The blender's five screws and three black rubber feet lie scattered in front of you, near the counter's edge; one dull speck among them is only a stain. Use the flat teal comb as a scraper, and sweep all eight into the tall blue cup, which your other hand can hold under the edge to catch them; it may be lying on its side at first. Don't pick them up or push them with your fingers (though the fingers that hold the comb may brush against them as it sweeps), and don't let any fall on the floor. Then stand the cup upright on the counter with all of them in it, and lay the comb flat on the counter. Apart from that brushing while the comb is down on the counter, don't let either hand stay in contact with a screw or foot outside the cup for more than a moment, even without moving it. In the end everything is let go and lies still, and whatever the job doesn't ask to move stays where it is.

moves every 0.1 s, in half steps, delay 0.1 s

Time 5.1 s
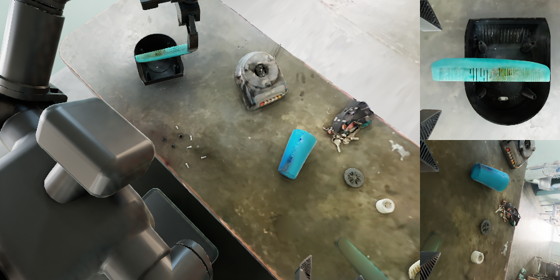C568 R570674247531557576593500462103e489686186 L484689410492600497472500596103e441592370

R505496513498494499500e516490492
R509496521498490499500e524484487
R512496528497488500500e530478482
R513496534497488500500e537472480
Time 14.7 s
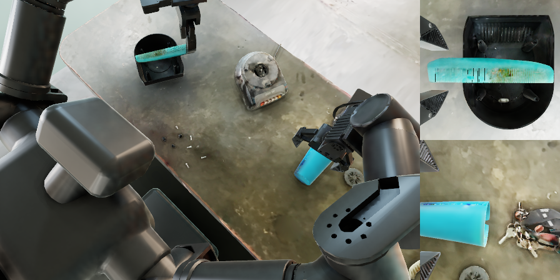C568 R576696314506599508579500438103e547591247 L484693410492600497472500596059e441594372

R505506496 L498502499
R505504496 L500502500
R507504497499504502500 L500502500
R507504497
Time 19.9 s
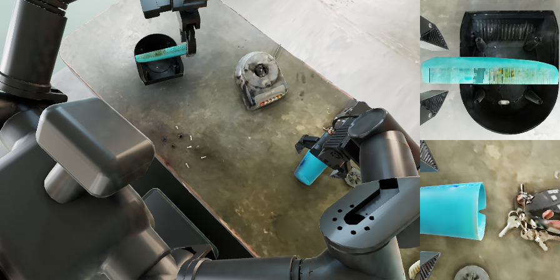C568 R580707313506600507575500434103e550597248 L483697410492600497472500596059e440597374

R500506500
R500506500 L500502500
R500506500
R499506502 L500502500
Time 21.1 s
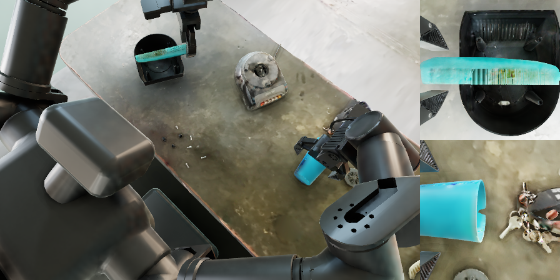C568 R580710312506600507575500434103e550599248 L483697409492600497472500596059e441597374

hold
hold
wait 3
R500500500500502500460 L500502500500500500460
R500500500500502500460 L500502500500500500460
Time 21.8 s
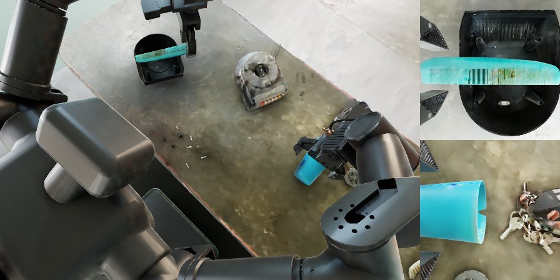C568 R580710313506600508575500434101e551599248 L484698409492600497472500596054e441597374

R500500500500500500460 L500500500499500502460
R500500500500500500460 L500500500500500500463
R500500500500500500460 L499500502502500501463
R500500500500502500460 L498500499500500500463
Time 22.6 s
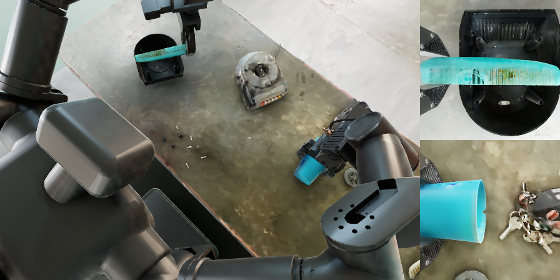C568 R580710313506600508575501433067e551599248 L483698410492600497472500596038e441597374

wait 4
R479482492 L500484500
R458464483 L500468500
R449452486515492496490 L510456480501484498490
R450450487529484494490 L518452454501468498490
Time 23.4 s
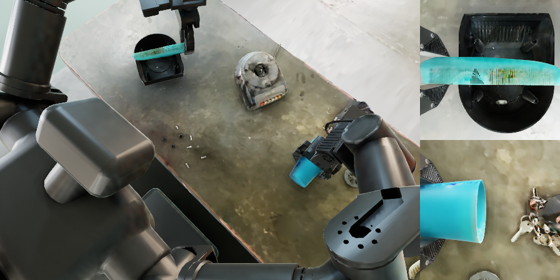C568 R574706310507599509575501434067e550597241 L483694408491600496469501595038e441595372

R446450483535482496490 L520450451503464500490
R445448488535482496490 L517450456506464499490
R442446488535482496490 L513450458507462500490
R444446489536482494490 L509448460506462502490
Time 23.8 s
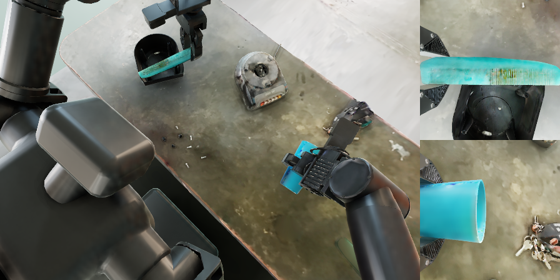C568 R564697306508595532583511446067e548601214 L488686395494600493445503583038e442588366

R445446488536482494490 L508448461506464502490e494450454
R445446490536482494490 L509450460507464500490e470450469
R446442496538482495490 L510452451504462498490
R447440499541482495490 L511452447503462500490
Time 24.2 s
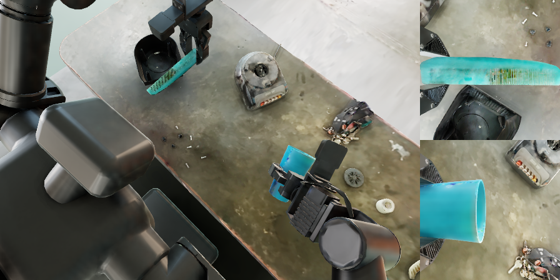C568 R553689301506585553591517461067e542628191 L491676384496600494424501565038e441578357

R475456504527490497490 L505468472503480500490e474470481
R497480505511500498490 L500486493e487490498
R504494501
Re501492498
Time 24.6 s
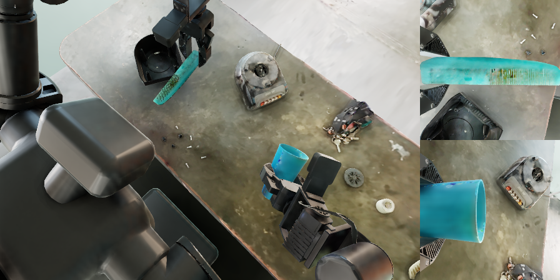C568 R548683301504576565593521470067e536651188 L492672379497600494416501554038e437573353

Re503490500
hold
hold
hold
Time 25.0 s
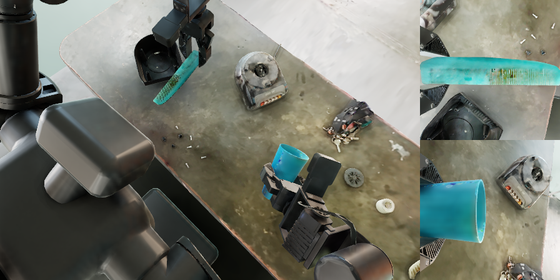C568 R548682301505576565593520469067e536651187 L492671379497600494416501555038e437573353

hold
R500500503e503492500
R499502509502502504490e501496498
R501508516506504509490e497502498
R501514526511506515490e492508494
R505518531513510519490e487514493
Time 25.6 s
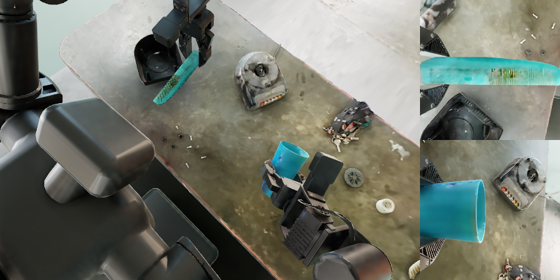C568 R548682304503573568592525469067e535651187 L492671379497600494416501555038e437573353

R506522533517512522490e484516491
R510522537522512521490e479518488
R513524537525512520490e476518485
R518524533525512520490e474518484
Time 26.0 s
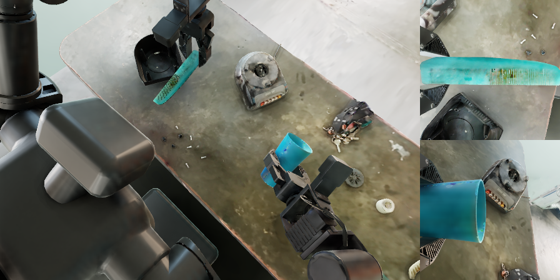C568 R550685312500562578585542467067e532654185 L492671379497600494416501555038e437573353

R522526528527512517490e473518483
R525522520531512512490e466516478
R519522508532510510490e462514478
R515522496533506506490e460512477
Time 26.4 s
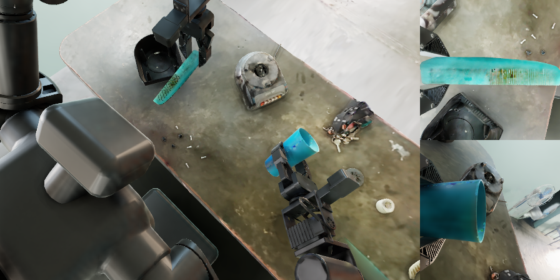C568 R556686318501542591578556473067e526657181 L492671379497600494416501555038e437573353

R509520484532504500490e459508475
R497518473530500497490e455506473
R478514462530496492490e453502473
R462510453531492488490e451496472
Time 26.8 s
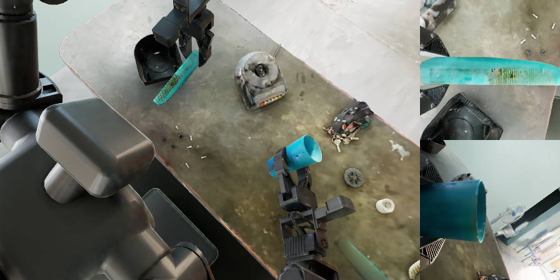C568 R557687315502518598580559487067e518659176 L492671379497600494416501555038e437573353

R442512444526488484490e453492473
R425510437523484482490e453488473
R406508433523480482490e453484473
R392508428520476480490e456480476
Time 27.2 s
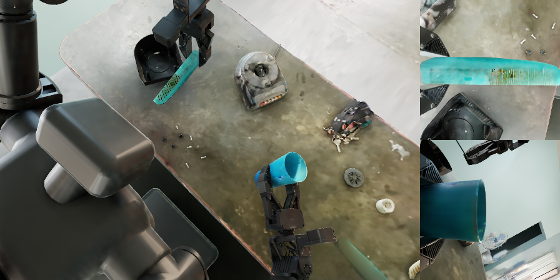C568 R543685304492497600588547509067e508657171 L492671379497600494416501555038e437573353

R383508424517474480490e457478477
R377506422516472482490e458476480
R375508420513472482490e461474482
R378506423512472484490e466474483
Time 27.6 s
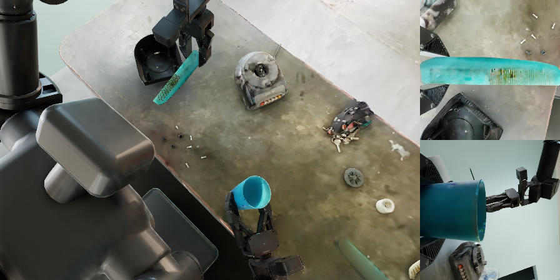C568 R518685289470486594590529533067e500653167 L492671379497600494416501555038e437573353

R384504425509472487490e469474485
R397504431507476487490e472476487
R411504439505478489490e477478491
R428502449505482493490e483484493
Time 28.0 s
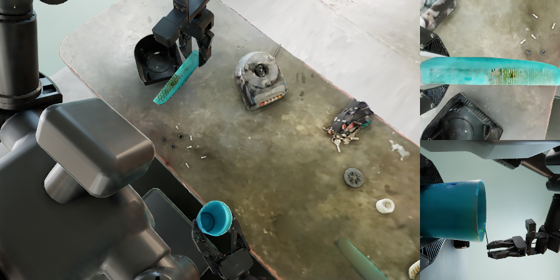C568 R495685274450484585584515552067e494648164 L492671379497600494416501555038e437573353

R449502461503488495490e486488495
R469502475502492497490e492492497
R487502491e497496498
R495502497
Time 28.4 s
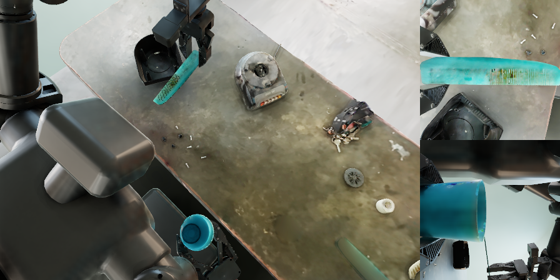C568 R487685268443484580580511559067e492646163 L492671379497600494416501555038e437573353

R497502498
R497502498
R497502498
R497502498
hold
R500512500498504499490e493502500
R507540505493510495490e482516502
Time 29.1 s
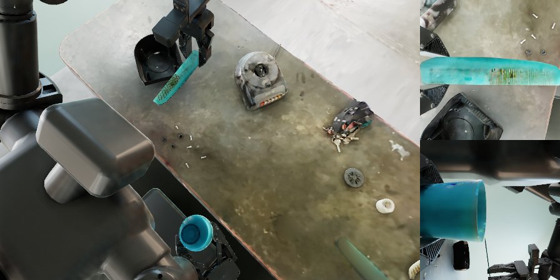C568 R486686267442484580580511559067e491647163 L492671379497600494416501555038e437573353

R515576510489520492490e467536506
R516608519487528488490e455556515
R510632527487532488490e448576524
R497646542487530491490e443592538
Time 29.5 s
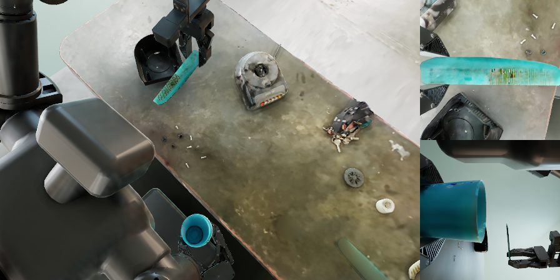C568 R488704270455496589589509545067e484655166 L492671379497600494416501555038e437573353

R474648560490528493490e444602554
R452638581495522494490e448606569
R425622601498514496490e456606582
R410598620504508498490e465600593
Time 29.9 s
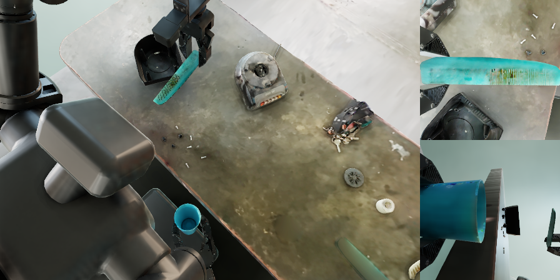C568 R480735283471506596596506529067e474674177 L492671379497600494416501555038e437573353

R396570625508500499490e476590599
R394544621510494497490e484574594
R404522603510490497490e490556583
R424506579510492497490e495540565
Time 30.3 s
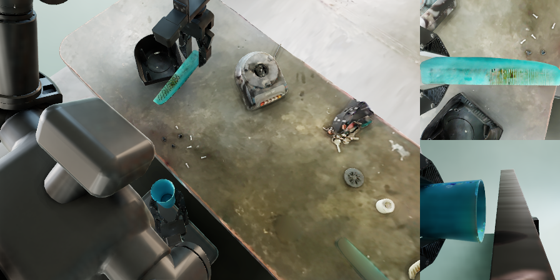C568 R458749306470503595595503530067e468690194 L492671379497600494416501555038e437573353

R456500547507496497490e500524542
R483500520e502510518
R499500504
hold
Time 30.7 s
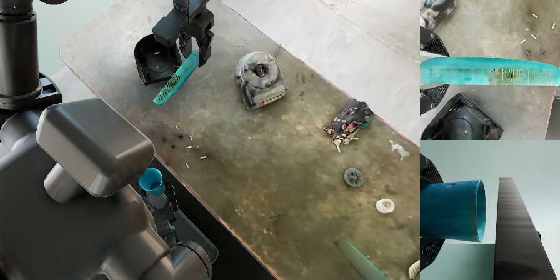C568 R450749314467500595595500533067e468695202 L492671379497600494416501555038e437573353

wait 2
L502508497500500503490e505504503
L513530489501504506490e513514509
L526560474501508506490e523528519
L535586458501512508490e532542528
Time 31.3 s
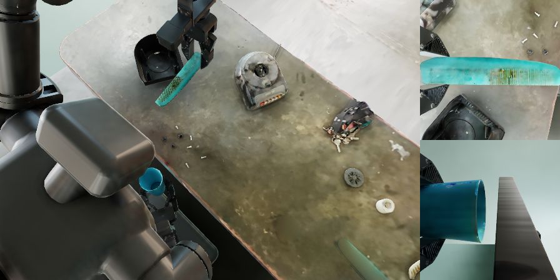C568 R450749314467500595595500533067e468695202 L494675379495600497417498556038e439575354

L543602437500514510490e539556535
L551610418499514509490e542566537
L555606399497514505490e542574537
L557594386496512502490e539578535
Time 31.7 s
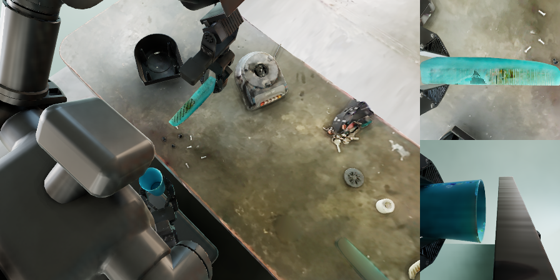C568 R450749314467500595595500533067e468695202 L504694368490599501422491563038e446585360

L557578379494506498490e534582532
L553560378491502496490e528580530
L545540385489498495490e521578525
L540524399489496495490e517570522
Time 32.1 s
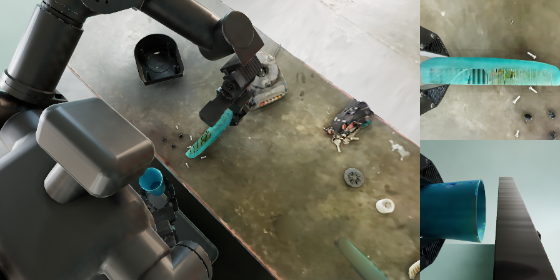C568 R450749314467500595595500533067e468695202 L517707347493600501424494565038e452600366

L530512416489494495490e511560515
L521506436491494496490e506546512
L511502461494496498490e504528508
L503502482e502514504
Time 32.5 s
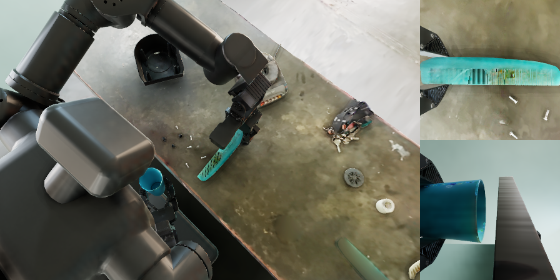C568 R450749314467500595595500533067e468695202 L523709333497600496421500562038e455611369

L498502496
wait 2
L497502498
L497502498
hold
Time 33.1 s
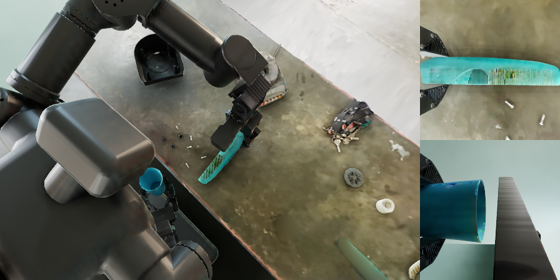C568 R450749314467500595595500533067e468695202 L523709331497600495421501561038e455612369

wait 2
L500502500
L500504500
L500506500
L500506500e496528512
L500506500e495534514
L500508493
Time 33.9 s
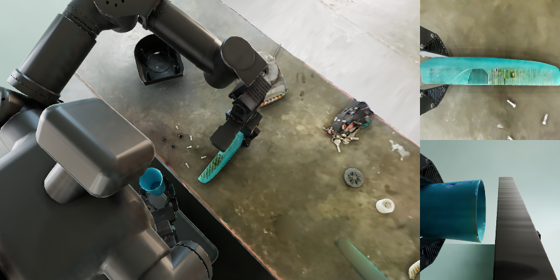C568 R450749314467500595595500533067e468695202 L523710332497600496421500561038e454614370

L498508496
L500506500
L500506500e497524508
L500506500e496528509
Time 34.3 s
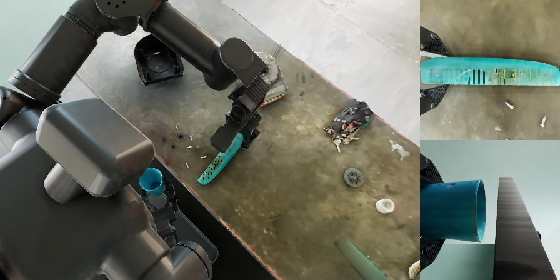C568 R450749314467500595595500533067e468695202 L523711332497600495421500561038e454617371

L499506494
L500506497
L500506500
L500506500e498522506
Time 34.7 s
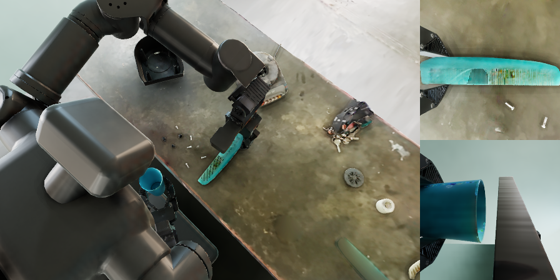C568 R450749314467500595595500533067e468695202 L523712331497600495421501561038e454621372

L500500500
L500500500500500500490
hold
hold
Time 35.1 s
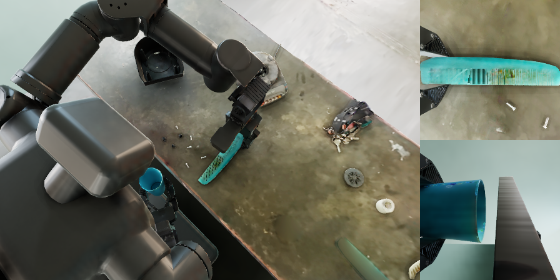C568 R450749314467500595595500533067e468695202 L523712332497600495421501561038e453623373

L500500500500500500520
L500500500500500500520
L500500500500500500518
L500500500500500500508
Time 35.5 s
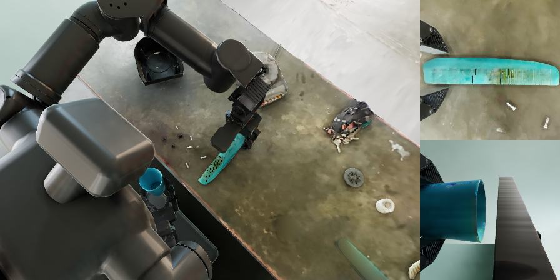C568 R450749314467500595595500533067e468695202 L523712332497600495421501561053e453623373

hold
hold
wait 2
L498500499494500505500
L497498498486500512500
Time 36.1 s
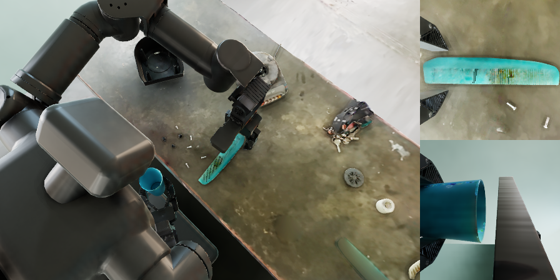C568 R450749314467500595595500533067e468695202 L523712332496600495421500562057e453623373

L500498497485500511500
L501500496485500511500
L497500493483500513500e509542494
L499500494486498510500e506542495
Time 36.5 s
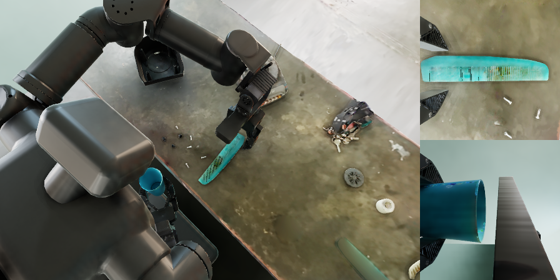C568 R450749314467500595595500533067e468695202 L522711332487598485422499562057e455627372

L501504491489498505500
L501506496
L501506496
L501506498
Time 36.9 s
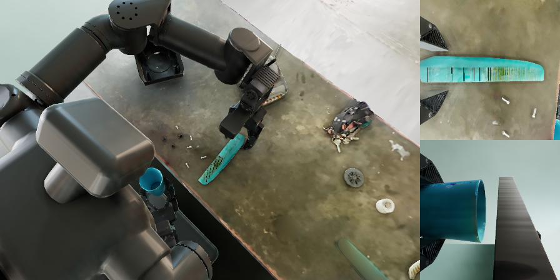C568 R450749314467500595595500533067e468695202 L522711331484597480421500562057e456632371

L501506498
L500506500
L498506499
L498508499e497518500
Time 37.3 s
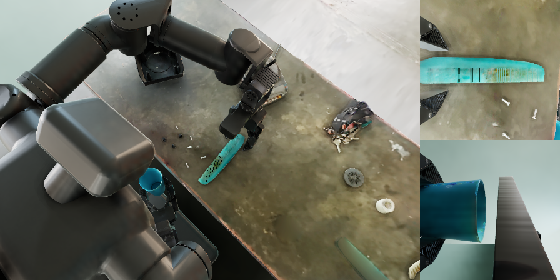C568 R450749314467500595595500533067e468695202 L522712331484597479421500562057e456633371

L498508499e497520500
L498510499
L500500500
hold
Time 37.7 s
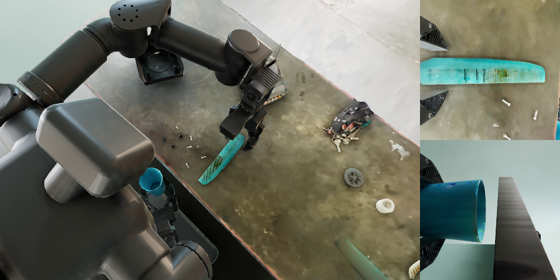C568 R450749314467500595595500533067e468695202 L523712331485597479422501562059e455634371

hold
hold
hold
L500498500500500500460
L502494501500500500460
